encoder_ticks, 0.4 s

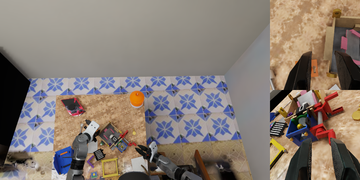R joints -24 -47 69 5 71 -21 15, 243 -26 54, 55 79 -26, 63 -60 -49, 21. L joints -29 46 -5 0 -8 52 -46, 349 202 93, 58 -34 -74, -60 -79 -10, 26. Camera 73 13 1146, 44 -3 -90, -3 -100 2
1773,1512,2828,2105,2859,1811,2215,21,1719,2569,1987,2044,1962,2636,1528,26

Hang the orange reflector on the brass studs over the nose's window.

1773,1512,2828,2105,2859,1811,2215,21,1649,2607,1943,2206,1981,2627,1472,27
